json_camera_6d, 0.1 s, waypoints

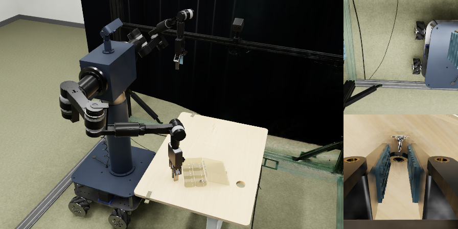R 18 334 1742, 0 83 56, 39 51 -76, 16. L 51 -329 2233, -2 84 55, -32 51 -80, 84. Camera 1278, 0 -83 -56
{"right": {"position": [0.018, 0.334, 1.742], "rotation": [0.920, -0.224, 0.322, 0.392, 0.515, -0.762], "gripper": 0.016}, "left": {"position": [0.051, -0.329, 2.233], "rotation": [0.946, 0.193, -0.260, -0.323, 0.513, -0.795], "gripper": 0.084}}

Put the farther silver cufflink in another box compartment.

{"right": {"position": [0.020, 0.309, 1.727], "rotation": [0.921, -0.225, 0.319, 0.391, 0.517, -0.761], "gripper": 0.009}, "left": {"position": [0.051, -0.330, 2.233], "rotation": [0.946, 0.194, -0.259, -0.323, 0.514, -0.795], "gripper": 0.084}}
